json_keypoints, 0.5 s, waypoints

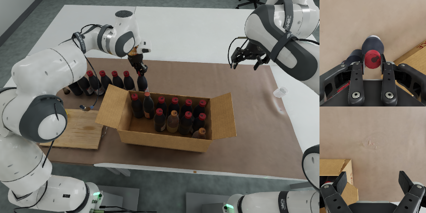R 550 -347 332, 0 -1 -100, -4 -100 1, 88. L 623 163 194, 4 -6 -100, -65 -76 2, 32. Camera -7 -3 871, 52 5 -85, 7 -100 -1
{"right": {"points": [550.0, -345.4, 451.8, 552.7, -293.2, 331.1, 548.1, -400.7, 332.6]}, "left": {"points": [618.6, 170.3, 314.1, 606.1, 143.6, 194.9, 639.6, 183.0, 193.8]}}

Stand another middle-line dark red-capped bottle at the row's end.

{"left": {"points": [610.4, 178.1, 314.7, 611.2, 164.3, 195.0, 624.4, 179.6, 195.1]}}
